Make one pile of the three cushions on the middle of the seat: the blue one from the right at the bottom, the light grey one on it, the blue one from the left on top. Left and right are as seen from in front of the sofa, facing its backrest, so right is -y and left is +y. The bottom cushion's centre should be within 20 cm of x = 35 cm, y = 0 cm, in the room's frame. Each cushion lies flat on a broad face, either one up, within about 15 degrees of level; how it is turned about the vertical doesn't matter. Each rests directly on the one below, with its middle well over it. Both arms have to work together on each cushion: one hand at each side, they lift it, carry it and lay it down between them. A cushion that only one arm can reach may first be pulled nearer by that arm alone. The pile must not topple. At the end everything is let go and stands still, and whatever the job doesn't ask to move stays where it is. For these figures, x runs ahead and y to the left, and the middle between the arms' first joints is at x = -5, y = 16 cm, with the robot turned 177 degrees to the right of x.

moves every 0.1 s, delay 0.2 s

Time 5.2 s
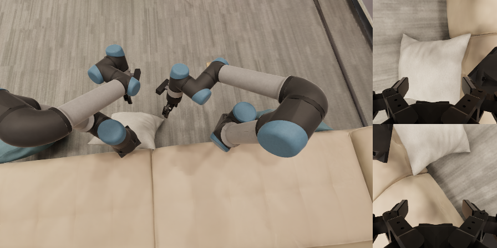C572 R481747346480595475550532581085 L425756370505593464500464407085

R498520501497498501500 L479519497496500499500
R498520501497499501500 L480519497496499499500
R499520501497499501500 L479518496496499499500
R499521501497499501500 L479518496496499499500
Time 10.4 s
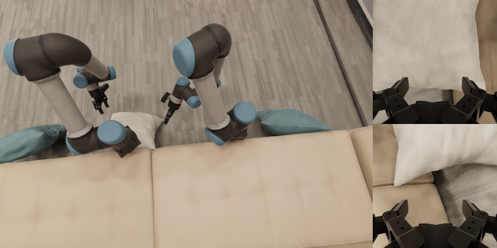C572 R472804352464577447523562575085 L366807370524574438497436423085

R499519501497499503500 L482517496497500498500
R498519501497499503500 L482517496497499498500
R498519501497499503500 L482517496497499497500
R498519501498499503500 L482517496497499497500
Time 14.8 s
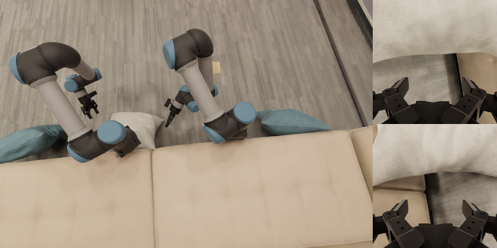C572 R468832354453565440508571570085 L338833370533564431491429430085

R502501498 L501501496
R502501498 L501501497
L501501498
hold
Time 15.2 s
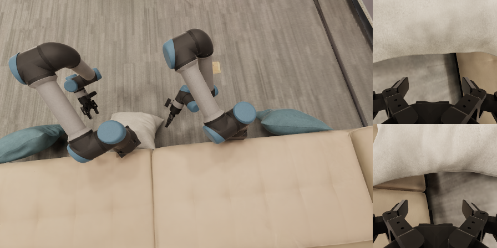C572 R468832354453565440508571570085 L338833369534564431491429430085

hold
hold
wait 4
R497504497 L501504497
R495508494 L502508493
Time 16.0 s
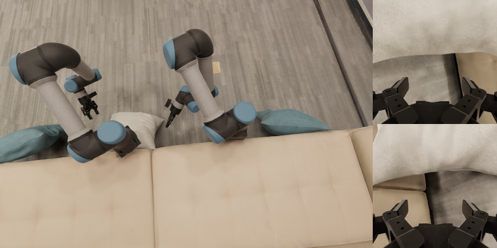C572 R468832354453564440509571570085 L338834369534563430491429431085

R493513490501500500500 L503513490501500501500
R492516488 L505516486
R491518487 L505518484
R491518486 L506518483501500500500
R491517487501500500500 L505516484
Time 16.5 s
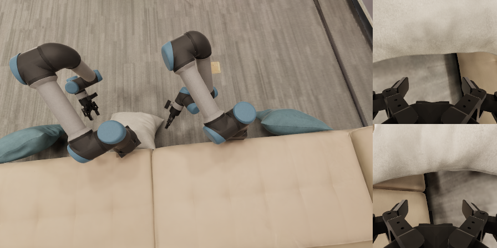C572 R467835352453565440509571570085 L339837367534564431491429430085

R491517487 L505516484
R491517487 L505517484
R491518486502500500500 L506518483501500499500
R491518486 L506518482
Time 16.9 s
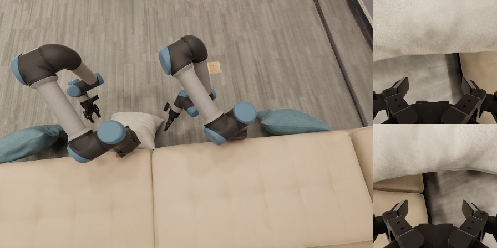C572 R465839349453565441509571570085 L340841363534565432491430429085

R491519485 L506519482
R491519485 L506519482
R491517487 L505517484
R491517487501500500500 L505517484501500500500
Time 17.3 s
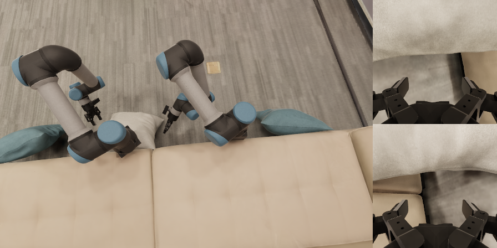C572 R463844345453566441509570571085 L341845360534565432491430429085

R491517487 L505517484
R491517486 L506517483
R491517486 L506516483
R492516487501500500500 L505515484501500500500
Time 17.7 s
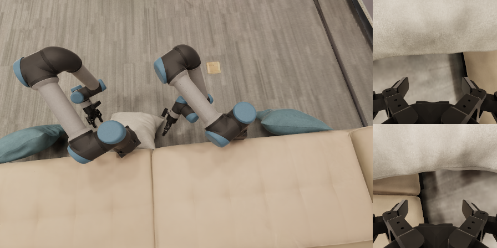C572 R461848342453566442509569572085 L342849357534566433491431428085

R492515488 L505514485
R493514489 L505513486
R494512490 L504512487
R494511491501500500500 L504510489
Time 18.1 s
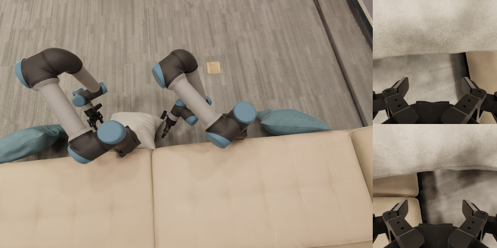C572 R459851339453567442509569572085 L343853354534566433491432427085

R493508494 L505508491
R492506496 L507505492
R491504498 L509503494
R491503499 L509502495
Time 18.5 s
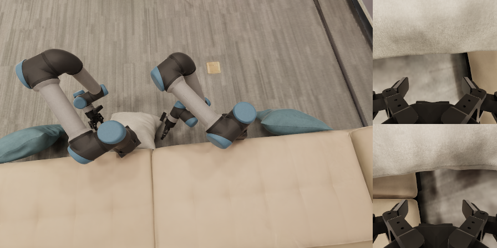C572 R458854338453567443509568573085 L343855352534567434491432427085

R491502499 L510501496
R492502499 L509501496
R492502499 L509501497
R493502499 L508501497
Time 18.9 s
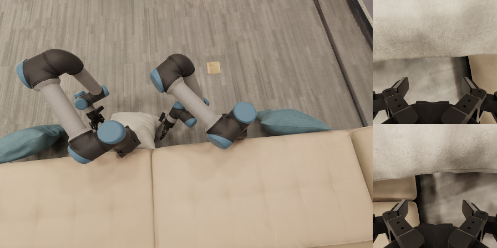C572 R456854337453567443509568573085 L345856351534567434492432427085

R493502499 L508501497
R494501499 L507500497
R494501499 L507500497
R494501499 L506500497
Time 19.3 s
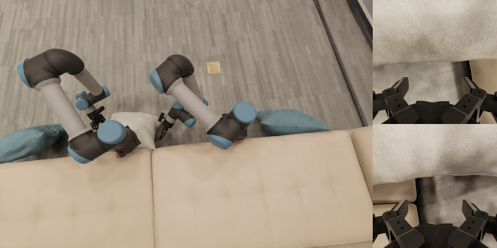C572 R454854337453567443509568573085 L347856350534567434492432427085

R494501500 L506500498
R494501500 L506500498
R494501500 L506500498
R494500500 L506500498
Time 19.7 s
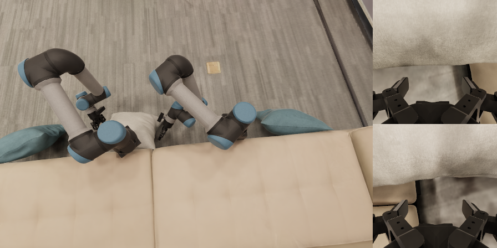C572 R453855337453567443509568573085 L348856350534567434492432427085

R494500500 L507500497
R494500500 L507501497
R494500500 L507501497
R494500501 L507500497
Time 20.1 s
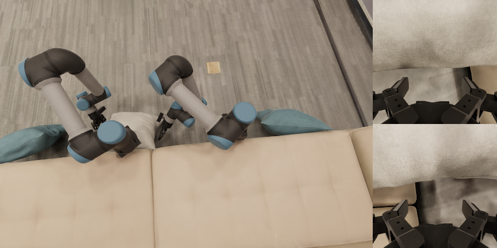C572 R453855337453567443509568573085 L348856350534567434492432427085

R495500501 L506500497
R495499501 L506500497
R496499501 L506500497
R496499501 L506499497
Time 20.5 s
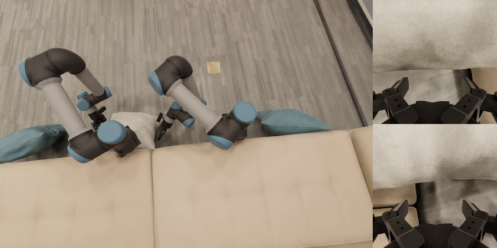C572 R452855337453567443510568572085 L349856350534567434492432427085

R496499502 L506499497
R496499502 L506499496
R496499502 L505499496
R496499502 L505499496
R496499502 L505499496
R496499502 L505499497
R496499502 L505499497
R496499502 L505499497
R496499502 L505499496
R501499505500499500500 L510499496
R506498508500498500500 L515498495499499498500
R511498510500497501500 L520497495499498499500
R515497513500496501500 L523497494499497499500
R517497514500496501500 L525496494498496499500
R518496515500496501500 L525495493498496499500
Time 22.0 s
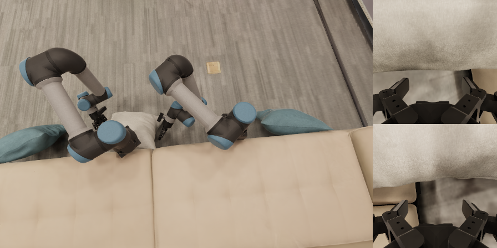C572 R454855338455567441508569572085 L351856350534567434493432427085

R519496515500496501500 L526494492498496499500
R517496514500496501500 L523495494498496499500
R517496512500497501500 L523495493498497499500
R518497510500497501500 L523496493498497499500
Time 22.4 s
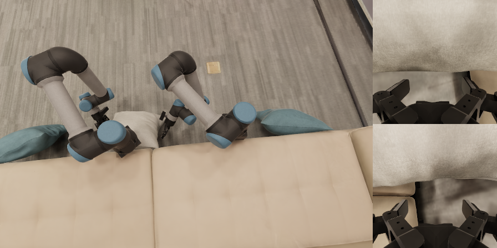C572 R460855340456567439506569572085 L356856349537567435495432427085

R519497509500497501500 L524496492499497500500
R520497508500497501500 L525496491499497500500
R520497507500497501500 L526496490499497500500
R520497507499497501500 L526496490499497500500
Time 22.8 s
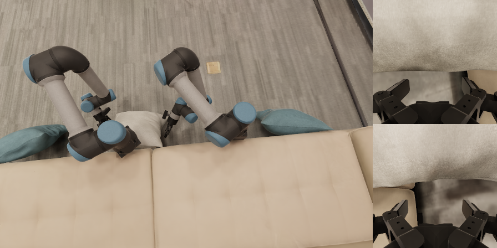C572 R465855342458566438504570572085 L361855348538566435497431428085

R521497506499497501500 L527497489498497500500
R519497506500497501500 L525497490498497500500
R519498505500497501500 L525498488498497499500
R518498504500497501500 L525498487498497499500
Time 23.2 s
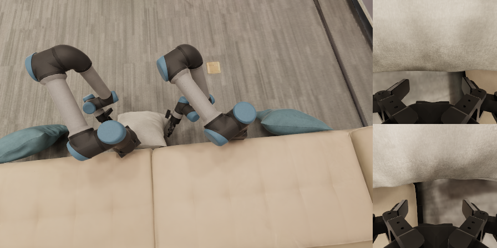C572 R470854343459565436502570571085 L366855346540566436500431428085

R518498503500497501500 L525498486
R518498502500497501500 L525498485499498500500
R519498502500497501500 L525498485499498500500
R519498502500497501500 L525498484499497500500
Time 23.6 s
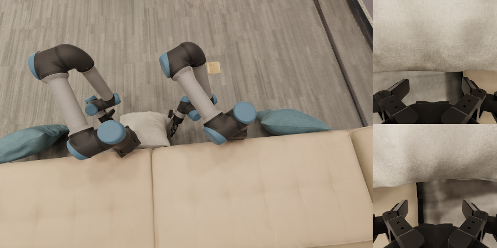C572 R475854343461565435500571571085 L372854343542565437501430429085

R519499502 L525498484498497499500
R518499502500497501500 L524497484498497499500
R515499500 L521497484498497499500
R513500498 L519497484
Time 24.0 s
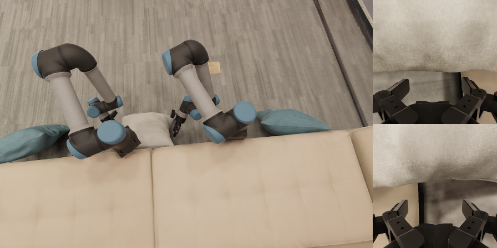C572 R480854342462565434498571570085 L377854340543565437503430429085

R511500497499498500500 L517498484
R510500497 L515498484
R509500497 L514498485499498500500
R508500496499498500500 L513498485
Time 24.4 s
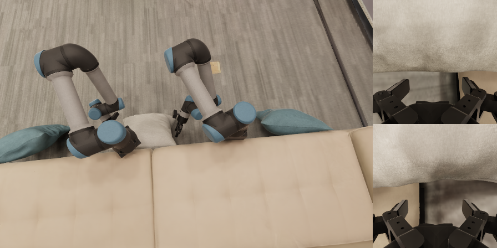C572 R483854342463564433496571570085 L380854338544565438504429429085

R507500496 L512498486
R506501496 L511498487
R506501496 L511497487498499499500
R505501496 L510497488
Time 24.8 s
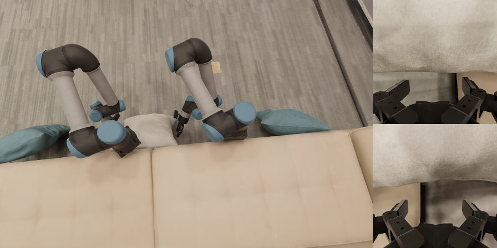C572 R485854341464564432495571570085 L382854335544565439506430429085

R505500496500499500500 L509497489
R505500496 L509498489
R504500497 L508498490
R504500497 L508498491
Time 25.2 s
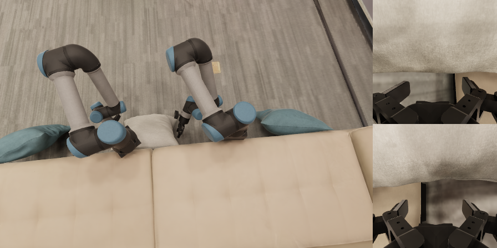C572 R486854340464564432495572570085 L384854333545565439506429430085

R504500497499499500500 L507498491499499499500
R504500497 L507497492
R504500497 L507497492
R503500497 L506497492
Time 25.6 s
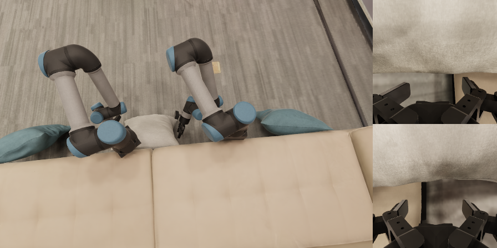C572 R487854340465564432494572570085 L385854332545565439507429430085

R503500497 L506498492
R503500497500499500500 L506498492
R503500498 L506498492
R503500498 L506498492
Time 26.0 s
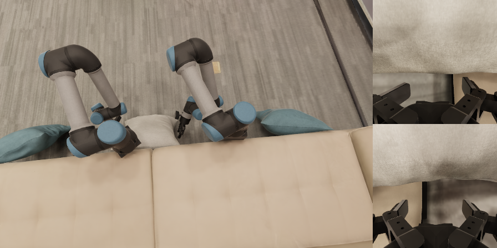C572 R488854340465563431494572569085 L385854331546565439507429430085

R503500498 L506498493498499499500
R503500498 L506497493
R503500498 L505497493
R502500498 L505497494
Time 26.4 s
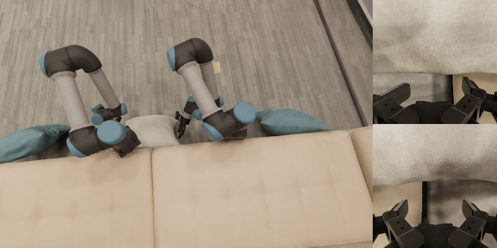C572 R488854339465564431494572569085 L386854331546565439507429430085

R502500498 L504497494
R501500498 L503498495
L503498495
L503498495
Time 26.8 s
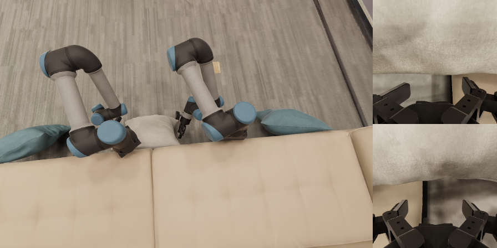C572 R489854339465564431494572569085 L387854330547564439507428431085

L503498496
L503498496
L502498496
L502498496
L502498496
L502498497
L501499498
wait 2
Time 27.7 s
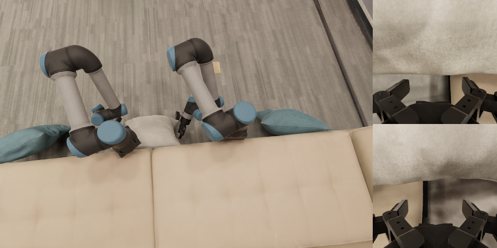C572 R489854339465564431494572569085 L387854329547563438507428431085

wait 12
R506500501 L494500500
R512500502 L488500499
R518500503 L482500499
R522501502 L478500499
R523501502 L478499499
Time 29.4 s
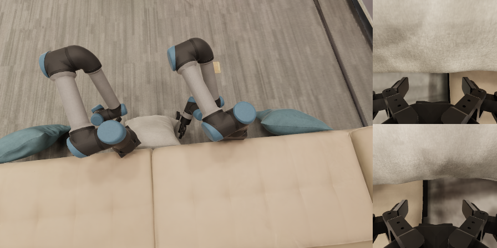C572 R490854339465564431493572569085 L386854328547563438507427431085

R520497505 L480496503
R517493509 L482492507
R514489512 L484488511
R512486514 L484486514
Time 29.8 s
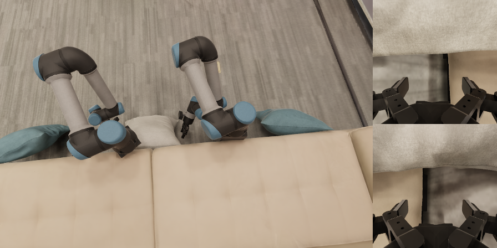C572 R495854340465564431493572569085 L381853328547563438507427432085

R511485516 L485485516
R509487514 L487487514
R509487515 L488487514
R509487515 L488486514
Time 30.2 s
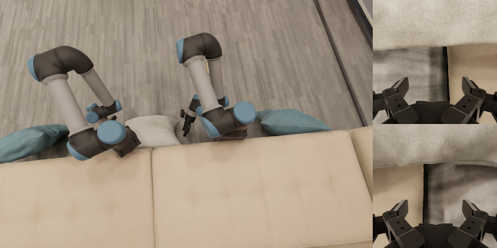C572 R498851343465563431493572569085 L378850331547563438507427432085

R509486516 L487485515
R509485517 L486484515
R510484518 L486484516
R508486515 L488487513
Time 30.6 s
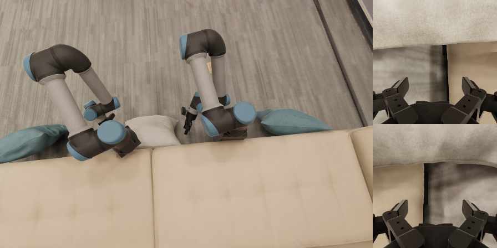C572 R500848346465563431493572569085 L375847334547563438507427432085

R512489513500502496500 L487491510501498503500
R515492511499504492500 L485495507502496506500
R519495511499507489500 L483498505502495509500
R519496510499508488500 L483500504502494509500
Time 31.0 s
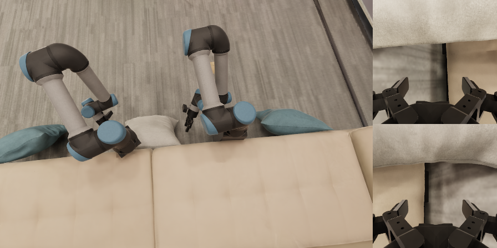C572 R502845350466564431495572569085 L373845337547563438508428431085

R521497510499509487500 L483501502502494510460
R521497510499509486500 L483501501502493510460
R522497510499510485500 L483501501502493511460
R521497509499509485500 L484501501502493510490
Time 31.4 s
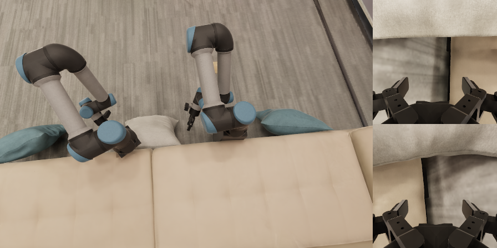C572 R507844352468566432507573568085 L369845338545568442516430431085

R522497509499510485500 L484501501502493510460
R522497509499510485500 L483501501502493510460
R523497510500510484500 L483501500503493511460
R521497509500509486500 L484501500502494510460
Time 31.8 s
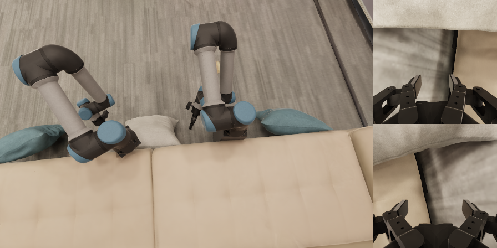C572 R512844354471569434521572566085 L365846338542572445526433431045

R522497510500510485500 L484501500502493511460
R522497510500510485500 L484501500502493511470
R523497510499510485500 L483501500502493511485
R522497509499510486500 L485500501502493510494
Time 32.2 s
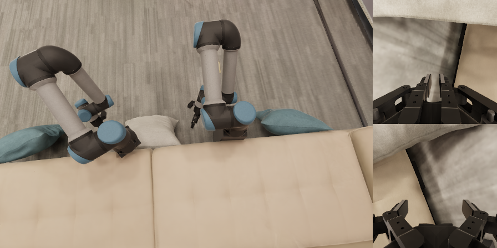C572 R517843356475572435535569563085 L361846338539577449535436431006

R522497509499510485500 L484500501502493510500
R522497509500510485500 L484500501502493510500
R523497509500510484500 L484501500502492511500
R522497509500509486500 L485501500502493510500
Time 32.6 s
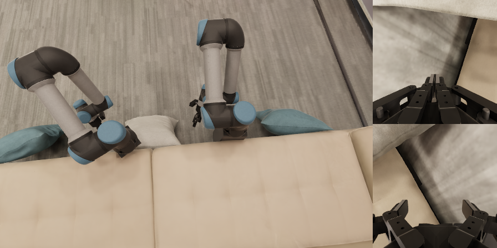C572 R522843358478574436548565559085 L358847339535580452544441432001

R522497509500510486500 L485501500502493510499
R523497509500510485500 L485500500502493510499
R523497509500511485500 L484500500502492511499
R522497509500510486500 L485500500502493510499
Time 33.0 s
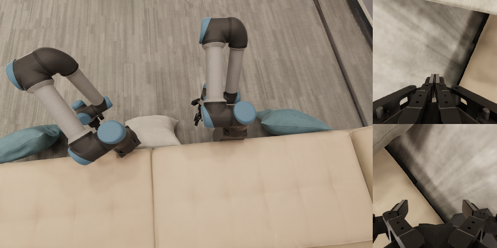C572 R527842359483576438560558555085 L354848339531584455552446434001

R522497509500510485500 L485500500502493510499
R523497509500510485500 L485500500503493510499
R524497509500510485500 L484501500503492511499
R522497508500510486500 L486501500502493510499
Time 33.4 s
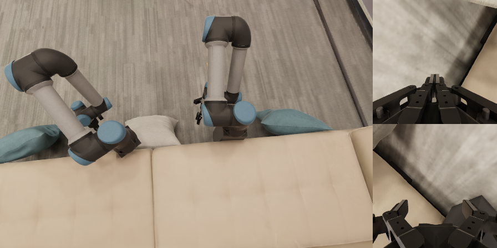C572 R532842361487578439571551549085 L350848339526587458560451436001

R523497508500510486500 L486501499502492510499
R523497508501510485500 L486501499502492510499
R524497508501511485500 L486501498502492510499
R522497508501510486500 L487501498502493510499
